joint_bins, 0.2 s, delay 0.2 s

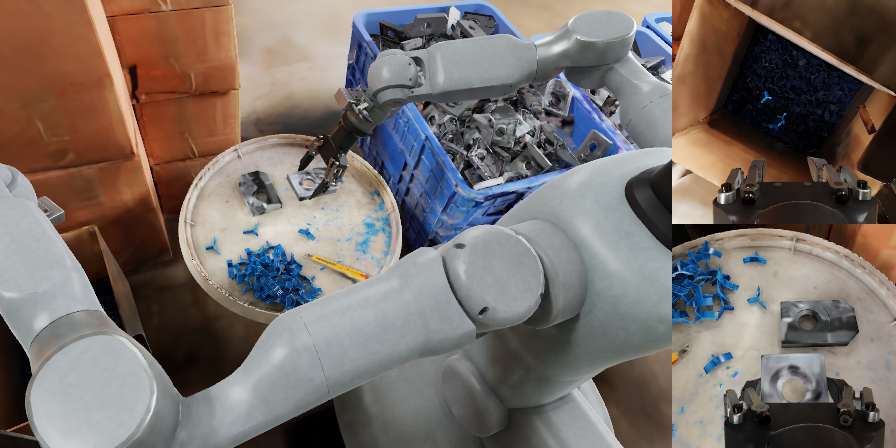R joints -151 -85 104 76 63 -36 -33, 436 243 44, -8 54 -84, 99 14 -1, 71. L joints 136 -8 -96 -71 8 17 75, 273 780 46, -2 24 -97, -78 -62 -14, 45. Camera -125 468 811, 48 -28 -83, -31 -94 14

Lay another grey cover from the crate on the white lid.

126 128 127 127 127 129 129 132 128 128 128 128 128 128 128 119
